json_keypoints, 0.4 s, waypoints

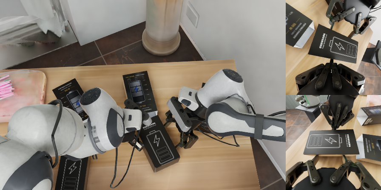R 420 -115 49, -25 52 -82, 91 41 -2, 87. L 381 -5 60, -14 -40 -91, -72 -59 37, 0. Camera -31 -9 1274, 46 -1 -89, -2 -100 0
{"right": {"points": [450.5, -176.9, 146.5, 370.9, -136.7, 49.8, 468.9, -92.6, 47.2]}, "left": {"points": [398.3, 43.0, 168.2, 374.3, -11.0, 63.3, 388.7, 0.7, 55.8]}}

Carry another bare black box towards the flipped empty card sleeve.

{"right": {"points": [445.2, -154.8, 138.9, 362.4, -111.7, 46.3, 460.2, -67.0, 42.2]}, "left": {"points": [413.3, 25.0, 172.0, 392.5, -30.9, 67.4, 406.9, -18.7, 60.0]}}
